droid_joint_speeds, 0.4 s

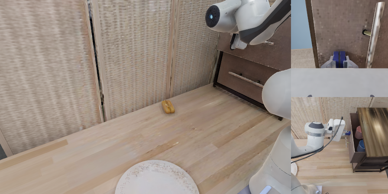R joints -47 -19 23 -146 -91 120 83, 382 -328 408, 0 -98 -18, -1 18 -98, 0. Camera -80 513 567, 72 -46 -52, -53 -85 0

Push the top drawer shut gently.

[-0.07, 0.11, -0.08, 0.10, -0.16, 0.08, 0.03, 1.00]
